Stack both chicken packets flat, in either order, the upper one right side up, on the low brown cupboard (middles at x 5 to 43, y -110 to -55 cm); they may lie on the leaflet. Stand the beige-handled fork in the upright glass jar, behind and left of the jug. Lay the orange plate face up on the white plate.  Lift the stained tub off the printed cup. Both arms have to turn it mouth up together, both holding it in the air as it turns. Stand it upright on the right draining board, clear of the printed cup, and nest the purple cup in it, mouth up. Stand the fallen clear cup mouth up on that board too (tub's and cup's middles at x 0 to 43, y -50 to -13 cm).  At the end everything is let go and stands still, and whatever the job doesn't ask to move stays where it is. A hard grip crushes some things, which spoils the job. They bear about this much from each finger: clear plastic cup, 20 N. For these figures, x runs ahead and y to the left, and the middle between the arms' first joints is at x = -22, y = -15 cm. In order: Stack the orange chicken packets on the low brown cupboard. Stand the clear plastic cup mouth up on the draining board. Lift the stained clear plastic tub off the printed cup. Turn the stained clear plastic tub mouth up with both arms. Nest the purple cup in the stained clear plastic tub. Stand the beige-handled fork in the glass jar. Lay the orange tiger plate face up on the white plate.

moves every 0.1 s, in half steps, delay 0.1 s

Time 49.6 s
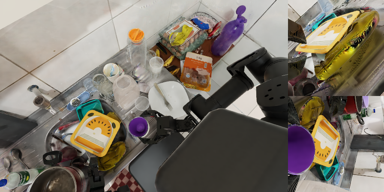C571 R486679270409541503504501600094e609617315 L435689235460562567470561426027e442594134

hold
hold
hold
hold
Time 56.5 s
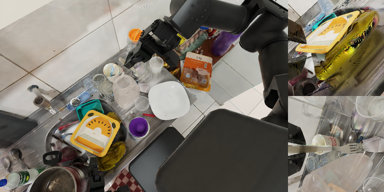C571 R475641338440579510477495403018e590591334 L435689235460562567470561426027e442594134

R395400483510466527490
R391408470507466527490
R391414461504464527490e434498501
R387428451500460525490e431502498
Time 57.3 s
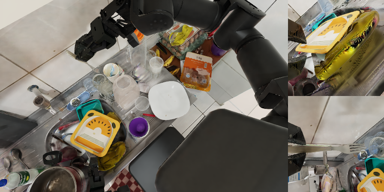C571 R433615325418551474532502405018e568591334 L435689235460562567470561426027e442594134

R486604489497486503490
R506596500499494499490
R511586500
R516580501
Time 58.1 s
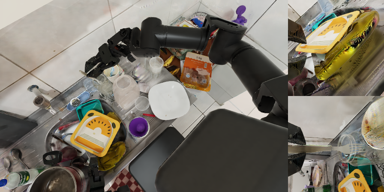C571 R433648325420549465541503409018e568604329 L435689235460562567470561426027e442594134

R517580503
R513564499
R510550496
R503524494499500499523
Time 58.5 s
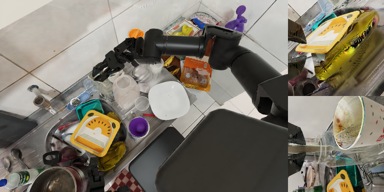C571 R436661327420549466541503409018e569609327 L435689235460562567470561426027e442594134

R500510494499500499523
R497500497499498501520
R497498497499498501509
hold
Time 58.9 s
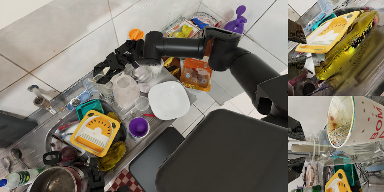C571 R436664326420549465541502409038e569610327 L435689235460562567470561426027e442594134

hold
hold
hold
hold
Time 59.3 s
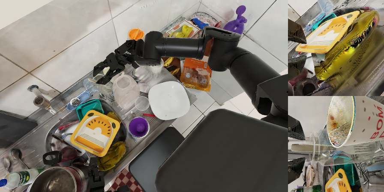C571 R436664326420549465541501409039e569610327 L435689235460562567470561426028e443595134

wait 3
R510488504 L494512511503500503500
R517474509 L486524523503500506500
R534454520 L476534535504498510500
R542438526 L467538544504498510500
R545436529 L469538542503498506500
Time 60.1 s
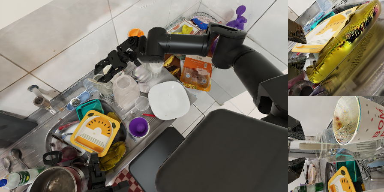C571 R440658327420549464542501409039e573608328 L433695240458559568468561427028e447603134

R541440524 L466528542
R530458519 L472520537
R521468516 L476516532
R513486507 L486508520503500500472
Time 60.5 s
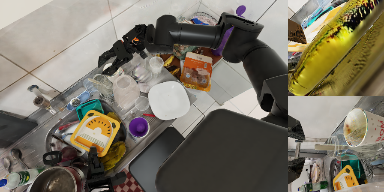C571 R447648330420549464542501409039e580603331 L428701247456558568467560427028e451612136

R506494506 L493500510503500500472
L497498503501500501481
L497500500500500500490
L499500501500498500490
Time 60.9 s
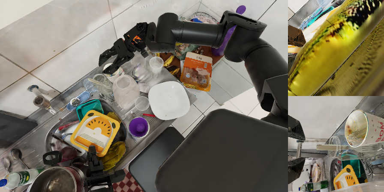C571 R447646331420549464542502409039e581602331 L427702248456558569467561428011e451614136

L499500501500498500490
L497482503
L497462503
L494440506
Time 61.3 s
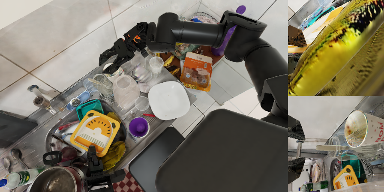C571 R448646331420549464541502409039e581602331 L427700248456558568468561428011e450612136

L496432504
L496440507
L500454506
L501476504
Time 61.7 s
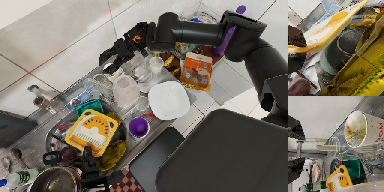C571 R448646331420549465541502409039e581602331 L426689249456558568468561428011e446605136

L500488503
L499496501
L500494503
L500494503
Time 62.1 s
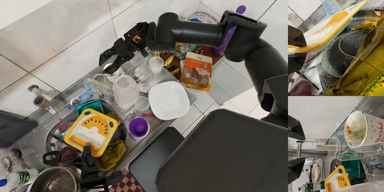C571 R448646331420549465541502409039e581602331 L426688249456558568468561427011e445603136

L500494503
L499496501
hold
hold
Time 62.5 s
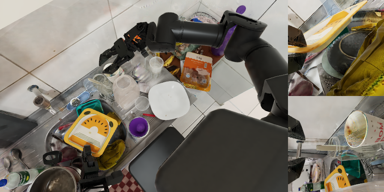C571 R448646331420549465541502409039e581602331 L426687249456558569468561428011e445603136

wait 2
L510478504501500501490
L521458507504498501490
L538420510507494501490
L547394507510492501490
L551376514518496499490
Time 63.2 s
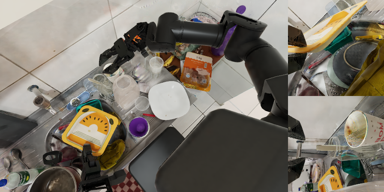C571 R448646331420549464541502409039e581602331 L430674251452554569468563429011e444601135

L548378514521498499490
L554382529524500496490
L561388538525502492490
L569398555527510490490
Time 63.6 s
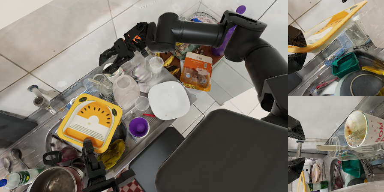C571 R448646331420549464541502409039e581602331 L440649256452542577469574440011e444600135

L579410568524516490490
L589432581516524496490
L596446585507530501490
L603462584501536507490
